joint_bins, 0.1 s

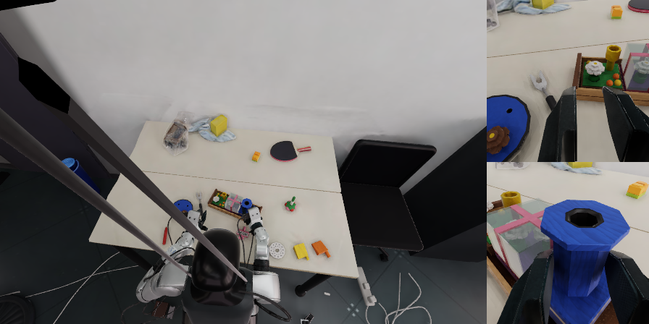R joints -16 3 -3 -12 -8 22 25, 357 -64 64, 89 43 -18, 44 -90 3, 36. L joints -2 40 -12 -45 -44 32 32, 297 132 106, 95 -18 -26, -19 -98 0, 21. Camera -119 -57 1012, 62 3 -79, 8 -100 3

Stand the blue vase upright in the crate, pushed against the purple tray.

127 126 131 129 130 128 125 66 128 128 128 128 128 128 128 64
